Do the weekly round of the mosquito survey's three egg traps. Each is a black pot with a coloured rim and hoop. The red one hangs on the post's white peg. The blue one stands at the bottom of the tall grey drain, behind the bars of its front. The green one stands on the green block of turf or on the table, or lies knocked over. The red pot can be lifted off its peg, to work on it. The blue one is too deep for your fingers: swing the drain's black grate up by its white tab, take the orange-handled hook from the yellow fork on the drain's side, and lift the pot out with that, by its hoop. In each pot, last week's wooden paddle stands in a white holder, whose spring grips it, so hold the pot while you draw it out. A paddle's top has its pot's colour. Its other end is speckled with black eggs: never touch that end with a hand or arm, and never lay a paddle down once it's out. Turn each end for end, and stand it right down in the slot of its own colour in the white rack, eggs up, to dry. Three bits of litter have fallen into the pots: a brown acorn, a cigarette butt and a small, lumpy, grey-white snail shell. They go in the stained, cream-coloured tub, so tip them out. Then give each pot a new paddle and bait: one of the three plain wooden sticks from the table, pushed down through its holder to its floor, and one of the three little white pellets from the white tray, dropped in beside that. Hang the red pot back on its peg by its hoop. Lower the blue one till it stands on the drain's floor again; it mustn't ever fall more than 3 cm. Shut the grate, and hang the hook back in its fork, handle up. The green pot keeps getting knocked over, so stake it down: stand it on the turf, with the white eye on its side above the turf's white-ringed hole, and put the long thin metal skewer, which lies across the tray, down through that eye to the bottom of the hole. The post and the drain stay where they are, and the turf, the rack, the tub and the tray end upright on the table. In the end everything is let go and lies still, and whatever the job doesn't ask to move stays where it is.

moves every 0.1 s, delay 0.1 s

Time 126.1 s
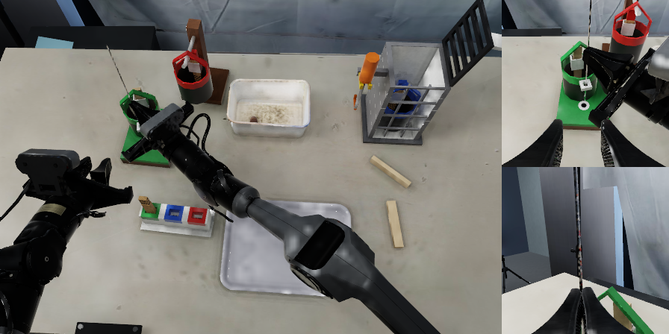C564 R440673370429490570570502571001 L435657331509550586599501489027

R499497499
R499498499
R499497499
R499497499
R499497499
R499497499
R500498500
R500497500
R500500500
R500502500
R499504500
R499506500
R499507499
R499506499
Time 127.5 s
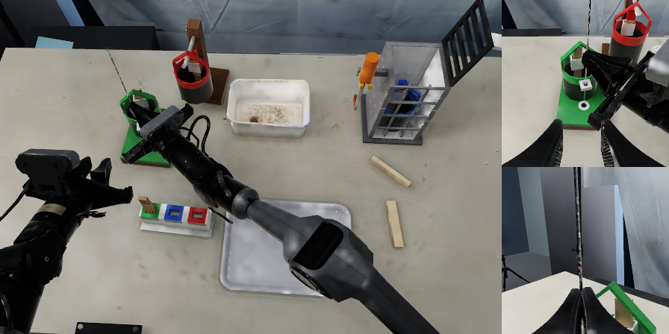C564 R440675370429490570570502571001 L435657331509550586599501489027

R500505499
R500506500
R500506500
R499508500
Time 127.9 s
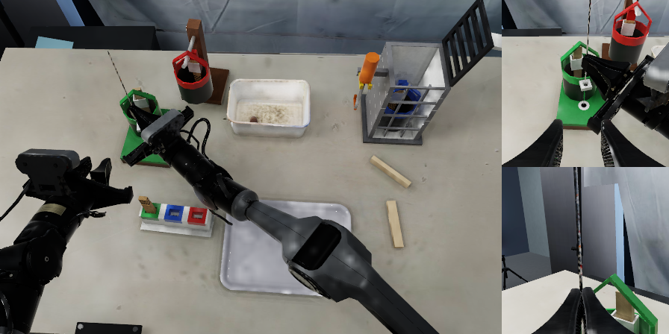C564 R440677370429489570570502571001 L435657331509550586599501489027

R499505500
hold
hold
R500496500
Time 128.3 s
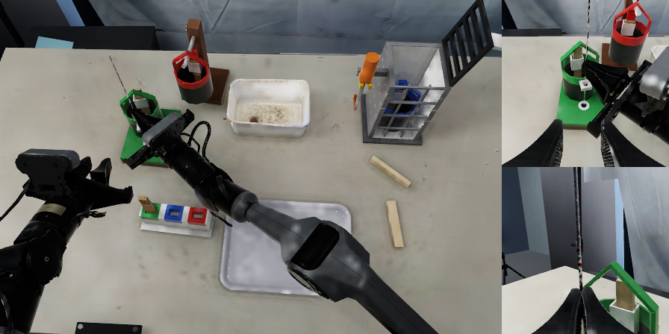C564 R439679370429490570570502571001 L435657331509550586599501489027

R500497500
hold
R500502500
R500506500
R500509500
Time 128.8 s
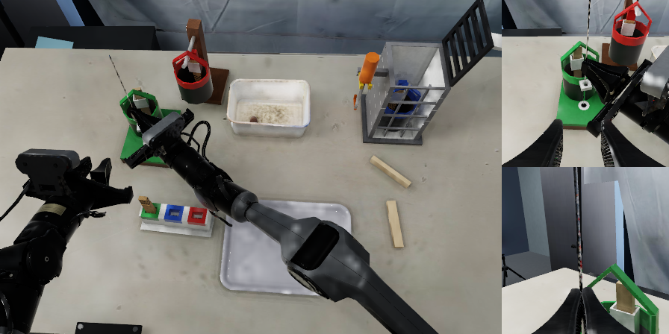C564 R439679370429489570570502571001 L435657331509550586599501489027

R500511500
R500508500
R500503500
R499499500
